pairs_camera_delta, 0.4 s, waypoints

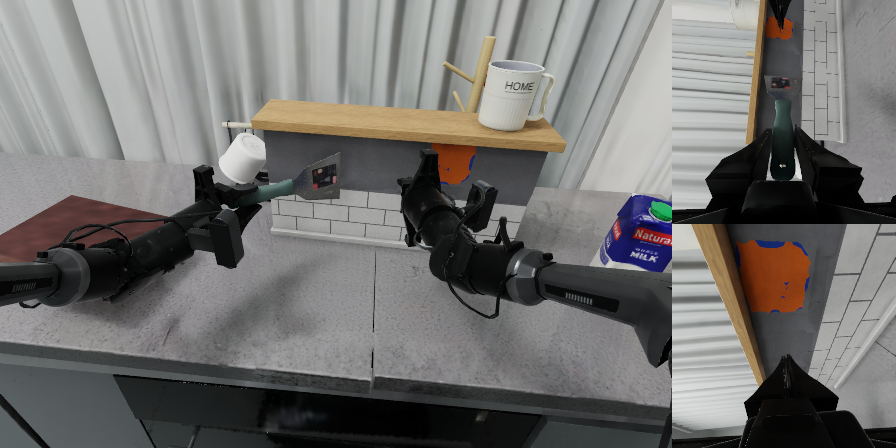R 120 -71 631, -17 -56 82, -3 83 56, 0. L -139 -41 605, 59 -44 67, 2 84 54, 27. Camera 503, 2 -82 -58

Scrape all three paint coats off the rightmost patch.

R: position x=+0 y=+0 z=+0 | L: position x=+64 y=+1 z=+5 rotation rx=+0.0 ry=-0.3 rz=+0.3 grip=-11
